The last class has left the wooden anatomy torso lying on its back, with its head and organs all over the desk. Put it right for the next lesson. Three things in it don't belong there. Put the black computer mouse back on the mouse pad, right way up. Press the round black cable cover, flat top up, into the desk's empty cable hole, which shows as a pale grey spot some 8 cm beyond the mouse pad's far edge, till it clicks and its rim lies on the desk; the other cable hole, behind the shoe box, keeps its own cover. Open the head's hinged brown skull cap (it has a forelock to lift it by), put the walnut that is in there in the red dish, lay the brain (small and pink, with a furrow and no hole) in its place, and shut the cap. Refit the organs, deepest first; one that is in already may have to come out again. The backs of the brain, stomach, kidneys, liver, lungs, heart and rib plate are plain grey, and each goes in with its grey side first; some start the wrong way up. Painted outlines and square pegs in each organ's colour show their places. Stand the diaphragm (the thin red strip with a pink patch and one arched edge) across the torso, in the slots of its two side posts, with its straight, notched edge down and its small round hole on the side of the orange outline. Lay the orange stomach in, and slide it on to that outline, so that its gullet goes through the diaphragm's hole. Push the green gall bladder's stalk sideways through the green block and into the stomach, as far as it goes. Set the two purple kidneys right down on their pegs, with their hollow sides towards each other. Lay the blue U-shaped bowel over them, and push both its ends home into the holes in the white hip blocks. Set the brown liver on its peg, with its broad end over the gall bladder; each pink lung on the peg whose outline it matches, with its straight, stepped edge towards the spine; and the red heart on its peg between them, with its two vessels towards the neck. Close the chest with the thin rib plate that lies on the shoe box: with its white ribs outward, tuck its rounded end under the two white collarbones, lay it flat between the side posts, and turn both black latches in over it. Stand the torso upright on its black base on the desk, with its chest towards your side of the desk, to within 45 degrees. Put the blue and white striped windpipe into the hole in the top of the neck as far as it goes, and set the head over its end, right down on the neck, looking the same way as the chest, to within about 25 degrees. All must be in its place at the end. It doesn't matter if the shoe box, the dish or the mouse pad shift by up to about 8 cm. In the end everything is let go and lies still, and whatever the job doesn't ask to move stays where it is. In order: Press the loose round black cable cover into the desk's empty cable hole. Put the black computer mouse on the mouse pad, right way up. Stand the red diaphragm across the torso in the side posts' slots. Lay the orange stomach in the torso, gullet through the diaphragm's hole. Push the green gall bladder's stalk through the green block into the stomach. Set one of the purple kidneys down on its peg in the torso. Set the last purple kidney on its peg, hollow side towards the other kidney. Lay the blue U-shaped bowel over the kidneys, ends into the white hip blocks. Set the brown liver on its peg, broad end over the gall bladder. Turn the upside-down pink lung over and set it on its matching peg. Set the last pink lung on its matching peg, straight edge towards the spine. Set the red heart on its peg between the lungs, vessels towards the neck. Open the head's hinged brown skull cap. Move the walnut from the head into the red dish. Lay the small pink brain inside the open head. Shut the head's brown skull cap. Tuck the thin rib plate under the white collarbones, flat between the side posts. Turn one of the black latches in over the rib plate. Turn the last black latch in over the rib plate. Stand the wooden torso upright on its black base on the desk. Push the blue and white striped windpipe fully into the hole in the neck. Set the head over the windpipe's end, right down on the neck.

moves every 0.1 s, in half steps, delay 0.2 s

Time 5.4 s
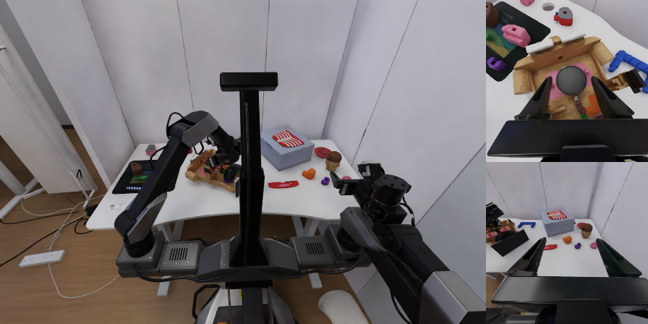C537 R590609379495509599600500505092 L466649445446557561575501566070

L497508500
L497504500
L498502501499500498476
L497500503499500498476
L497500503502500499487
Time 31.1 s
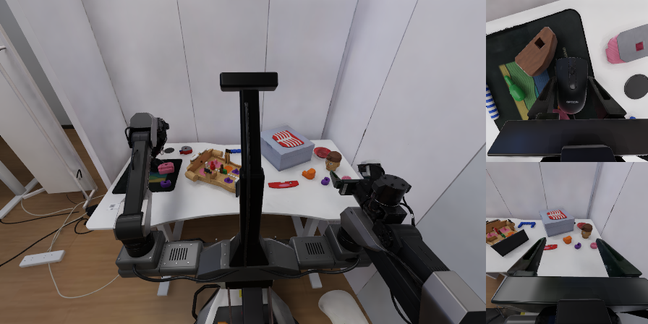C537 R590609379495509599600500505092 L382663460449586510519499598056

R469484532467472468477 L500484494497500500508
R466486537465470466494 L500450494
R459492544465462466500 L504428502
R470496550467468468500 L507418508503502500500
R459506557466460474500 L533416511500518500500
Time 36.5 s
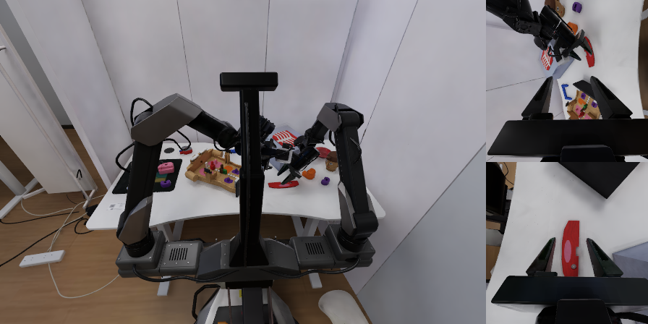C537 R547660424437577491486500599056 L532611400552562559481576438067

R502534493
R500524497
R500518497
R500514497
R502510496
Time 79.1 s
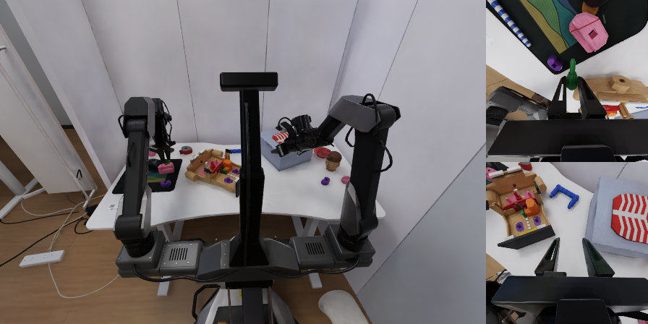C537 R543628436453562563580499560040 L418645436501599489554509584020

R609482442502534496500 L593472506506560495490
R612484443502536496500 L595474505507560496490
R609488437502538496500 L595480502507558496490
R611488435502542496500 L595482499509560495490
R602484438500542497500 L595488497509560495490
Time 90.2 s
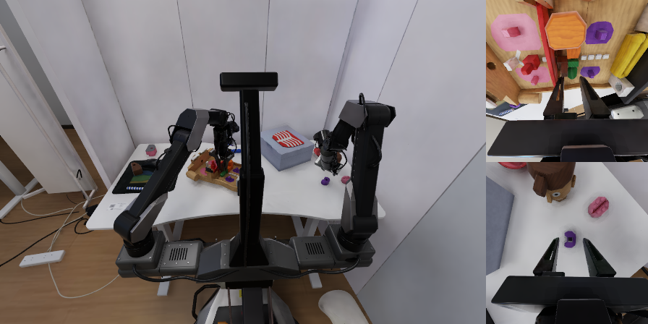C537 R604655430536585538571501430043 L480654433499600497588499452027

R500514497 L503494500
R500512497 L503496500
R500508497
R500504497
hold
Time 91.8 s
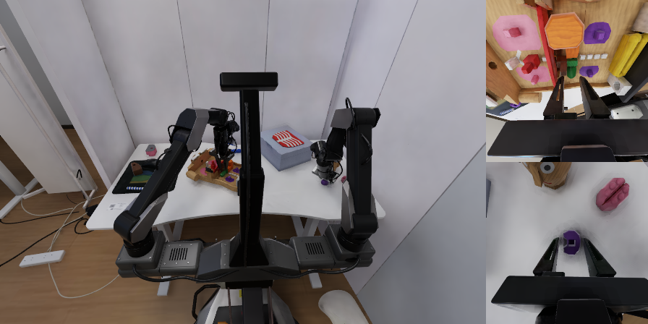C537 R604667430537585537570500429043 L480653433500600497588499452027

R502500499500500500473
R502500499500500500473
R503502497499500498484
R503502497499500498490
R502502499500500500490
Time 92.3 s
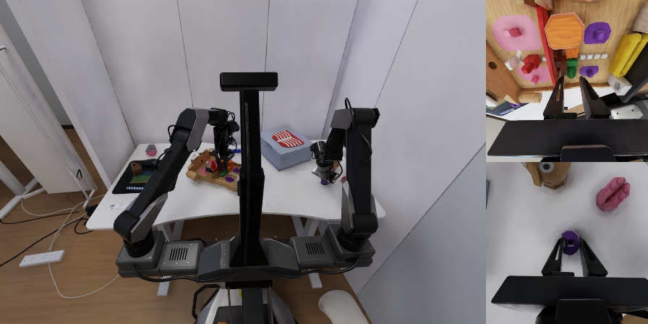C537 R604668430538585537570500428027 L480653433500600497588499452027

R502502499500500500490
hold
hold
hold
hold
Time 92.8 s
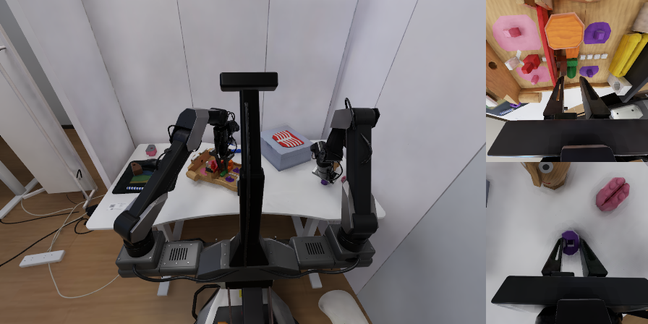C537 R605668430538585537570501428027 L480653433500600497588499452027

R498476501 L484488506502494496500
R497450503 L469474513503490492500
R486426523498496504490 L441454514504484489500
R475412551500492506490 L424442516505480485500
R449404555492480509490 L406430505507476481500
R429400546485470513490 L394420494510474478500
R410404536483462514490 L388416478514472477500
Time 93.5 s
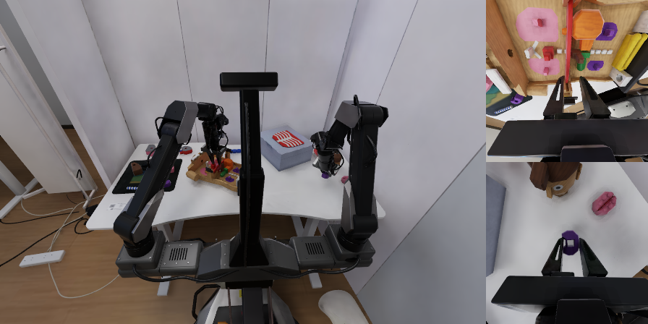C537 R602656432535589531573496431027 L471646435509600499592491461027

R402414527483456514490 L389414470517470477500
R391430518483450517490 L391420451521470479500
R386440515485448516490 L395426443525470480500
R383456509489444515490 L397434428531470487500
R381462506492442515490 L400440422535468491500
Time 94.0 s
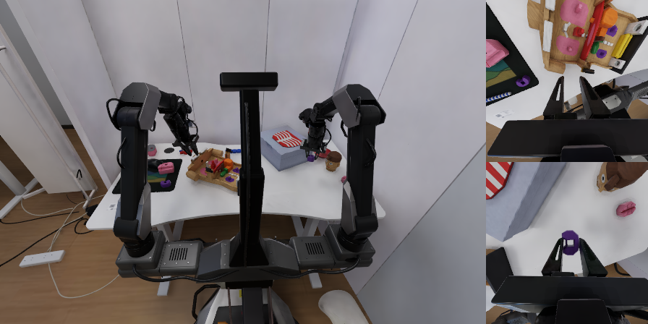C537 R580638436513597522593496463027 L448630429528595514595475480027

R382472505495444515490 L404450414541466501500
R379480507500442516490 L404460411549464510500
R377490509506442516490 L411468413550464520500
R375496508509442516490 L415474420548462527500
R375504508512442516490 L431478438541466528500
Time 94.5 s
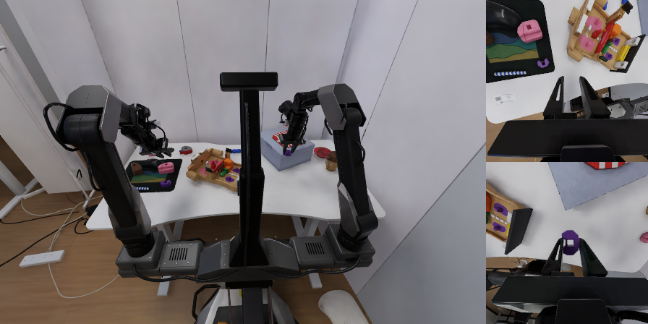C537 R552633437491598516599507514027 L426620411521584549597478497027

R373510510514444517490 L443482449534470526500
R375518508517446514490 L457484463525478523500
R375522508520448514490 L467490471519482518500
R383530506523454514490 L483494483511490509500
R393534505523458514490 L494500490
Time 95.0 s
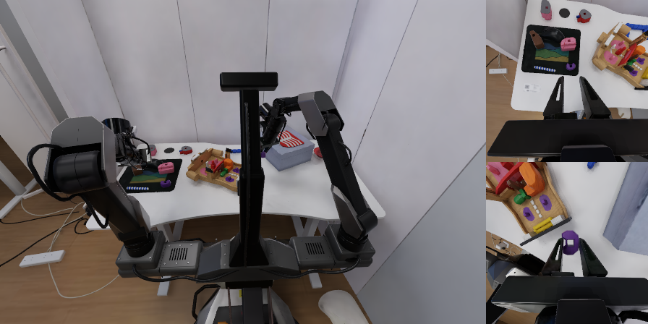C537 R523637439472595516578513561027 L411616400490568573598497517027

R411536501520466511490 L496502495
R423538503521472509490 L497504497
R443536505518480506490 L499504496
R459530504515486505490 L499504496
R476524505511492504490 L500504497
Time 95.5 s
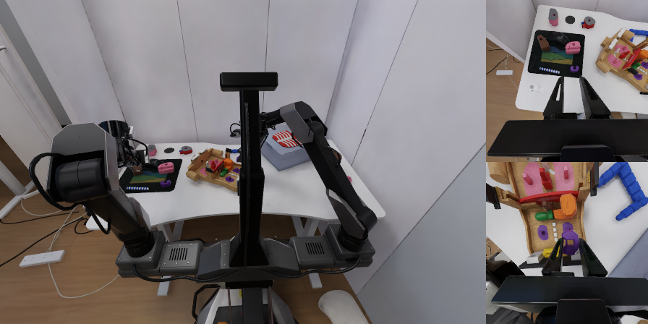C537 R501647441458588522554505584027 L410615399486565575598499520027

R486518505507498502490 L499502498
R490512504
R492508499
R493502498
R494500500
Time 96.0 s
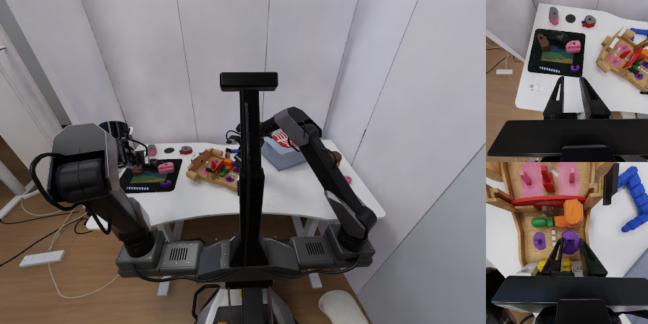C537 R497654443456586525550501586027 L410616398486565574598499520027

R496496501
R496494501
R496492501
R494490502
R493490501
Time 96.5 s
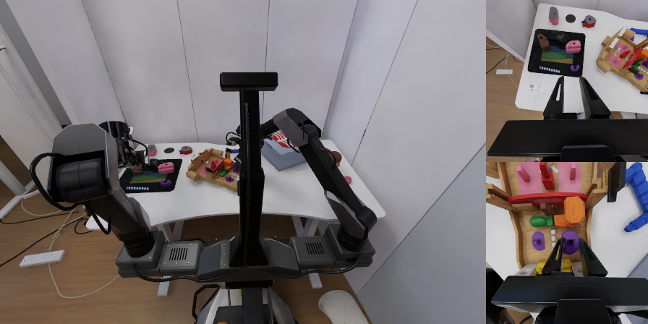C537 R497655442456586525550501587027 L410616398486565574598499520027

R494490500
R496492501
R496494501
R497496500
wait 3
R501496502504498505490
R503494503505496506490
R507498499
R507502499
R504504499
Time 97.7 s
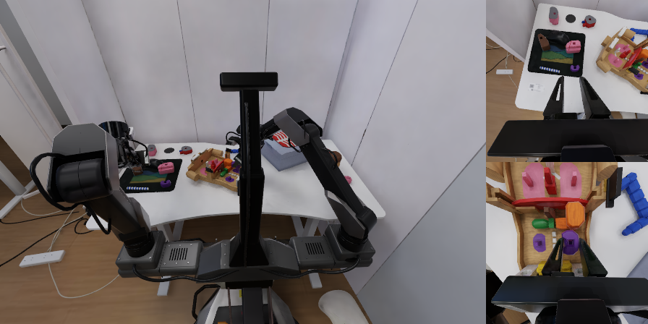C537 R496654443453584527548499587027 L410616398486565574598499520027

R503502500
hold
R503502500
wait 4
R503502500502500499490
R504504499500500497490
R504508499
R503508500
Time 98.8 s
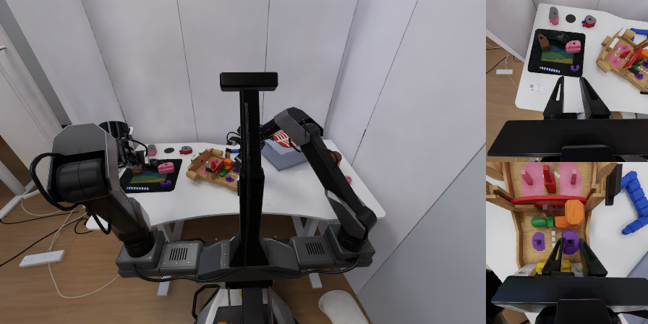C537 R496654442453584527548499588027 L410616398485565574598499520027

R503510500
R500510500
R500510500
R499510498
R500512497
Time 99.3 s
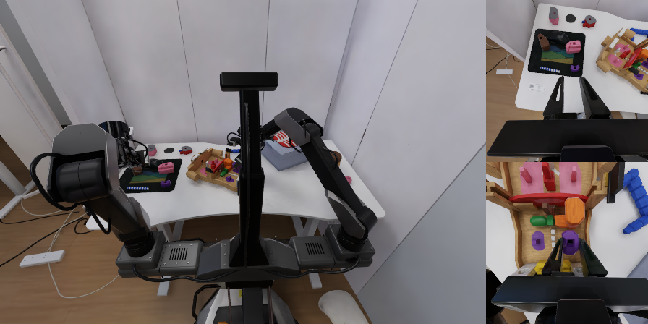C537 R497655442453584527548499588027 L410616398485565574598499520027

R500510500
R500514500
R500516500
R502520499
R502520499
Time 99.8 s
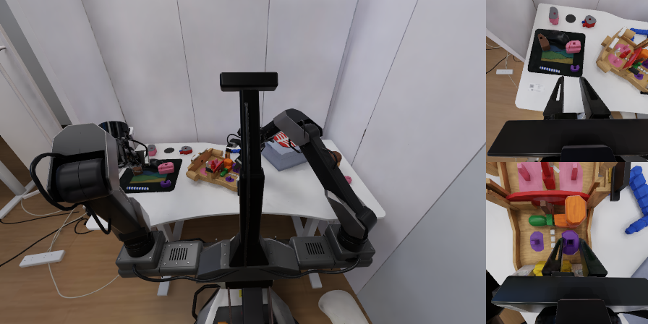C537 R497657442453584527548499588027 L410616398485565574598499520027

R500520500
R500518500
R500512500
R502508499
R502506499
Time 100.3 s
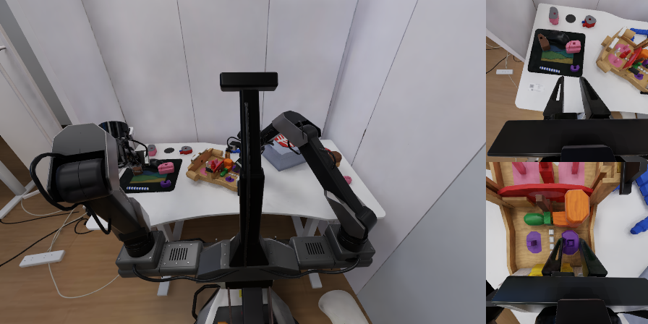C537 R497660442453584527548499588027 L410616398485565574598499520027

R502504499
R502506499
R502506499
R502504499
R502504499
R502504499
R502504499
R502504499
R502504499
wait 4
R500504500500500500514 L496516517489488488530
R500502500500500500508 L491532535479476476530
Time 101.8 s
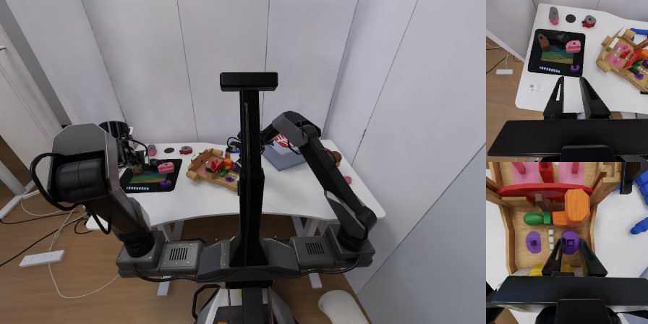C537 R497661442453584527548499588027 L410616398485565574598499520027

R500482500 L495552555471470472517
R498448504 L499568562465466472500
R497434505 L510584566463466476500
R491422511504502505500 L512596566463464482500
R491444508504502505500 L523606563465466488500
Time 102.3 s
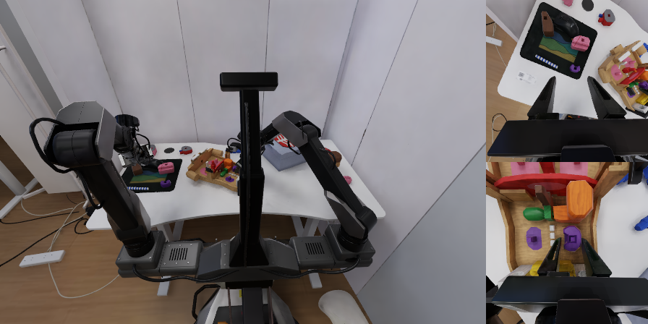C537 R498660441455586525548500588035 L407624408480579558586486549056

R491470505 L526612557467466492500
R493484501 L530604540472474498500
R493488501 L528594529477482501500
R493488501 L524574519484488503500
R494488500 L519558515490492504500
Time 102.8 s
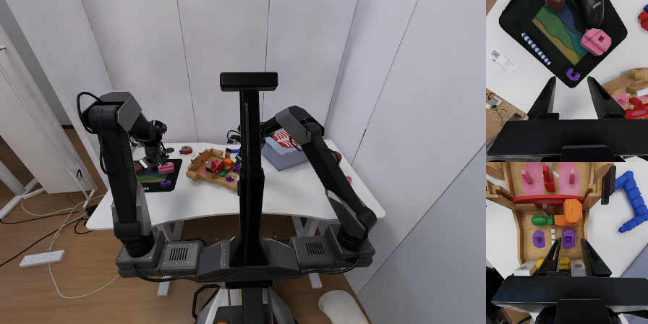C537 R498652442454585527548499587035 L410645420472591532564493577056

R496490501 L514544509494496502500
R497492503 L510534505
R498494501 L507524502
R497496500 L506520498
L505518496
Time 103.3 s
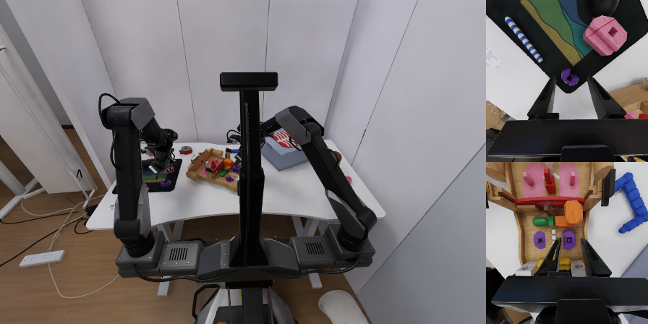C537 R497652442454585527549499587035 L412655423469591526559498581056

L505516496
L503510497
L503506497
L504504499
L504502499
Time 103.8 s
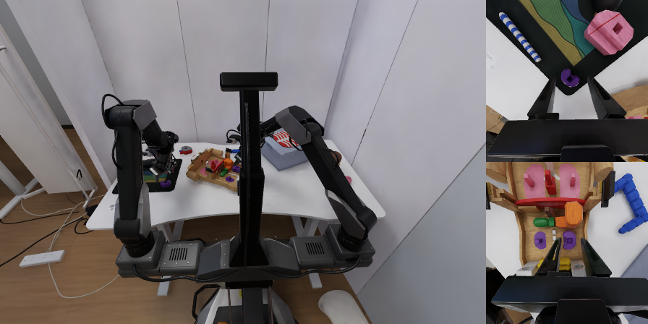C537 R497652442454585527549499587035 L412658423469592525559498581056

L504502499
hold
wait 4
L502516496497510500500
L505532493497520500500
L502536493497514500500
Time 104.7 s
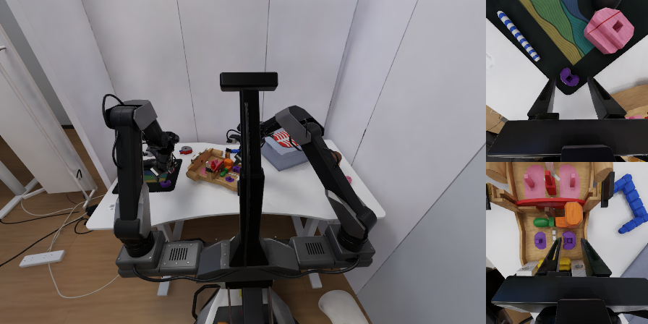C537 R497651442454584527549499587035 L413658423469592525560498580056

L499534493
L497526497
L497522497
L497516497
L499512498
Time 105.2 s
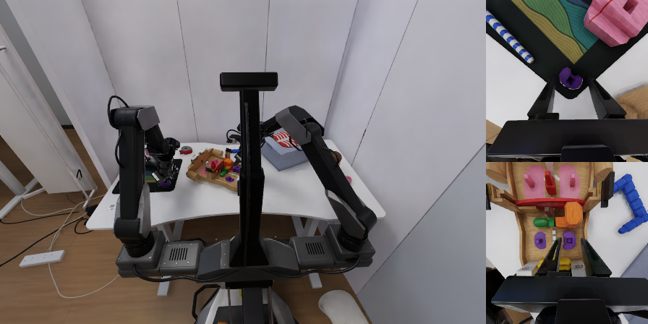C537 R497651442454584527549499587035 L414665423470592527566499575056

L499506498
hold
L497500500499500498473
L497500500499500498473
L497500503500500500484
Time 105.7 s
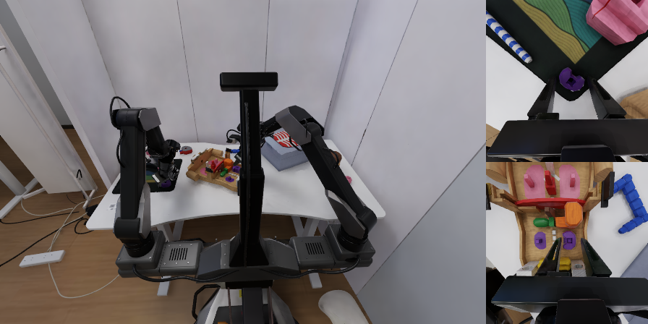C537 R497651442454584527549499587035 L414667422471592526566499575050

L498500501500500500488
L498500501500500500488
L498500501500500500488
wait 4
R529484512501508502500 L500474500
R557468522503516503500 L500450500
R590448533504524505500 L512422516503504500490
R607442534505528503500 L522408534504506499490
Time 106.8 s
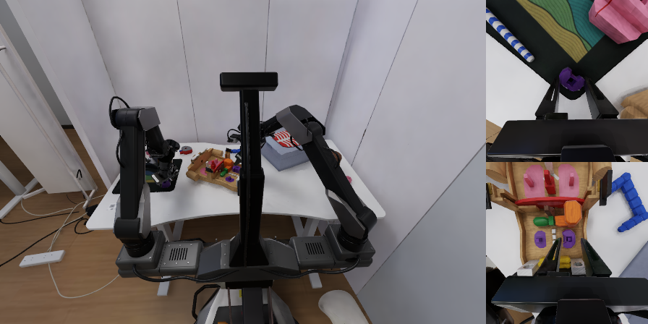C537 R499650443454584528551499586035 L413666421471593524566501575042

R613442526505528503500 L552404545506516498490
R614444518505528503500 L579404545506522498490
R617446510505530503500 L606418540506528498490
R619448503505532503500 L618432535507532496490
R620450491505532503500 L629450526505534496490
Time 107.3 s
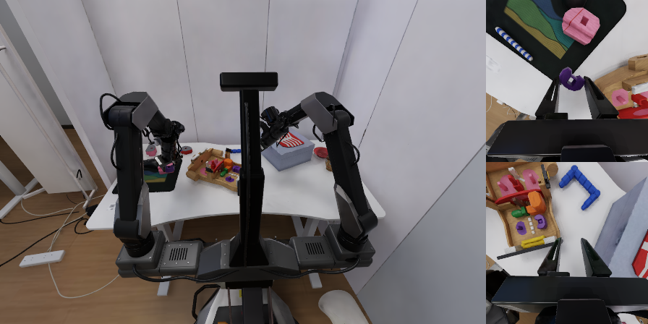C537 R524636449459581541569498572035 L423646428474593526573501568042

R619452484505530503500 L633460519505534496490
R618456474505530503500 L637474511505532496490
R617460467507532505500 L636484501503532497490
R615464456508534503500 L634496492502532499490
R614468448508534503500 L631504486500530500490
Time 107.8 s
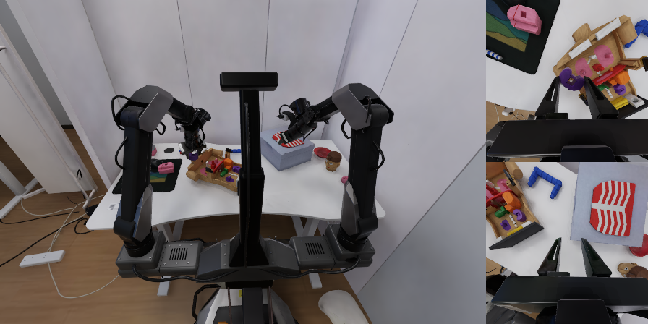C537 R552624446469578555586498552035 L451635434485592536588496548042

R608474438508534503500 L628522479498530501490
R605478432508536503500 L626536475500530503490
R600486420510536502500 L604550470498524504490
R597490416510538502500 L584560469498520504490
R583498412510536502500 L553558475498514504490
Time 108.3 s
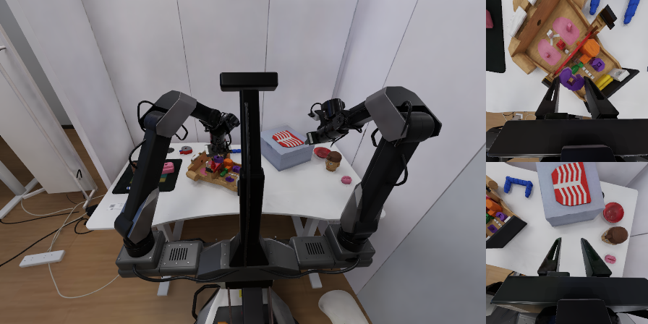C537 R578616432484572567597499525035 L479638431492592539596497526042

R571502417508534501500 L531554478498510504490
R552508431507526499500 L513544481498506504490
R539508447506520500500 L505536485
R528510459504516502500 L502526490
R522510468504514502500 L502520493
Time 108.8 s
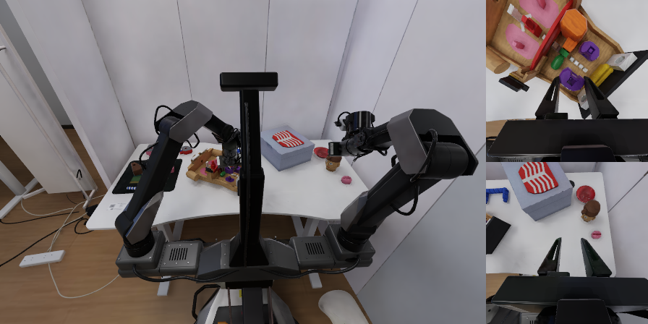C537 R595615414502567575600500498035 L489650427494592539598499519042

R510506481503506500500 L502514496
R503504492 L500512494
L500508494
L500504494
L502502496
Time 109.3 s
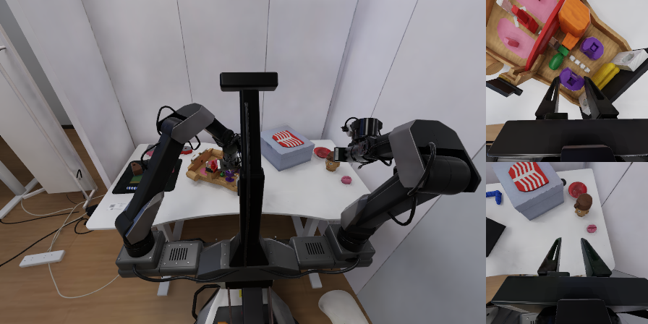C537 R598617408506565576600500491035 L489654427494592539598499518042

L502500496
L502500496
hold
hold
hold
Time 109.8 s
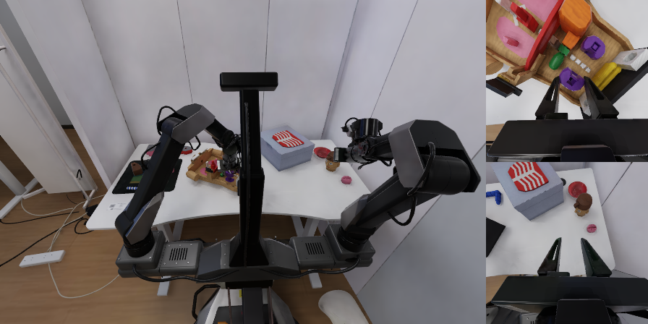C537 R598617408507565576600501491035 L489654427493592539598499518042

hold
L503502497
L503504495499502498490
L503504495
L502504496
L503502497
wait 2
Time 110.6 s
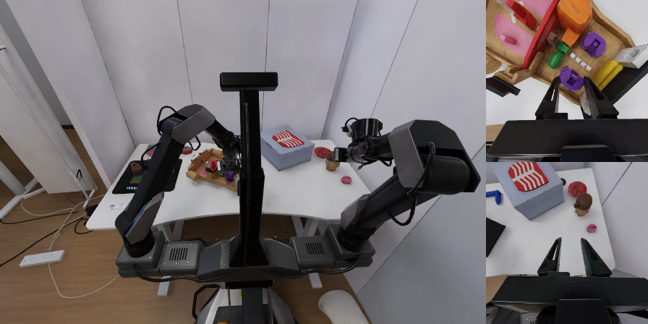C537 R598617408507565576600501491035 L489655426494592539599499517042

hold
L500504500
L498508501
L497508500
L497510500
L496510501
L498510501
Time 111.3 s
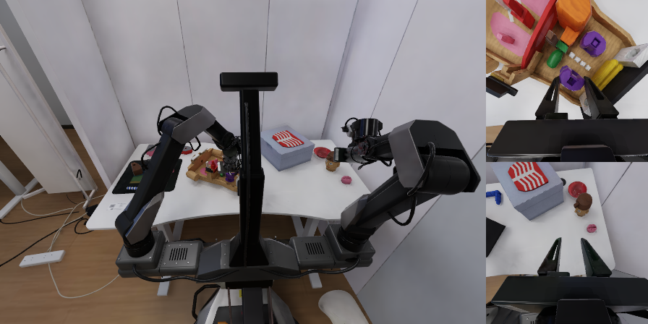C537 R598617408507565576600501491035 L489656426494592539599499517042

L498514501
L497518500
L499520498
L499520498
L499520498
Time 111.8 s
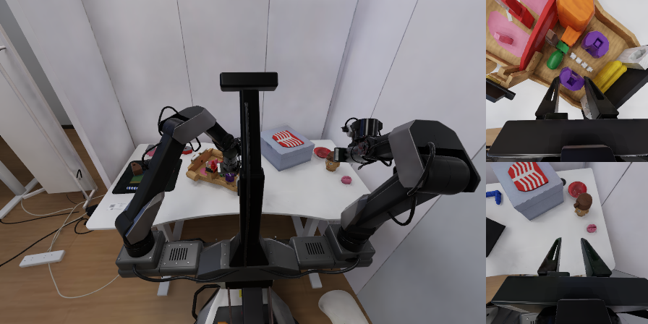C537 R598617408507565576600501491035 L489658426494592540599499517042

L500518500
L500512500
L500508500
L500506500
L500506500
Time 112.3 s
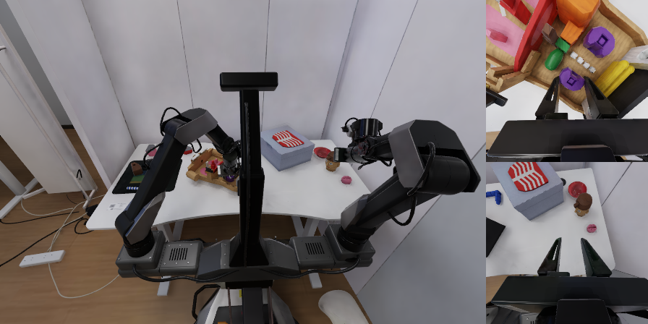C537 R598617408507565576600501491035 L489660426494592539599499517042

L500506500
L500506500
L500506500
L502506499
L500500500
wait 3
R473502524492490509500 L500500500500500500514
R444506549487478519500 L500502500500500500508
R424506574484474524500 L499474498
R418508585483474523500 L497444500
R412510590482474519500 L501424507
R410514589482478516500 L505416512505498496500
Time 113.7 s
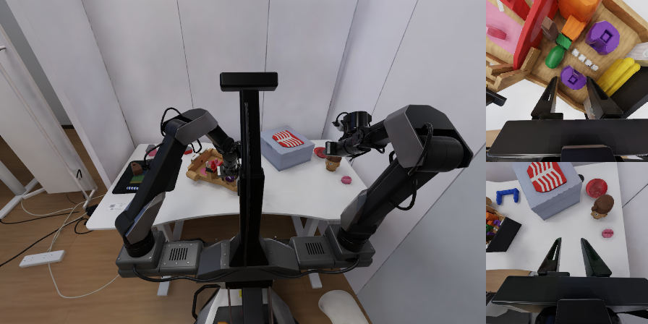C537 R588618418488570570599513504035 L488660425493593537599501516049

R408518586485480513500 L483414517505498496500
R406520581488482511500 L460410524506498495500
R404526578488484505500 L426410530506494492500
R403528577490486504500 L406410532508492491500
R400532574493488501500 L386416525511490491500
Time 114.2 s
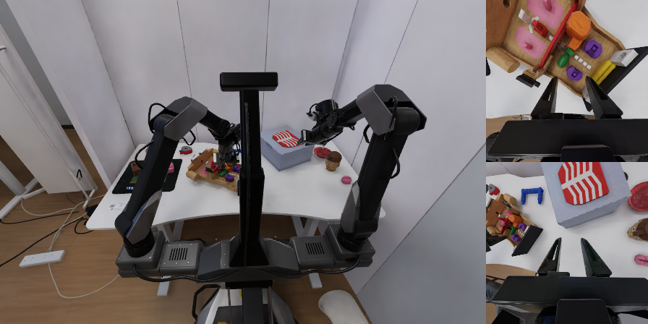C537 R566621439469576557595525519035 L484644427495593537599499515049

R399534570493490498500 L378424516511490491500
R398536565496492495500 L374430504513490491500
R398538565499494496500 L371432495516490491500
R398540560503496495500 L371438480517492496500
R401540557505498493500 L372442471520490496500
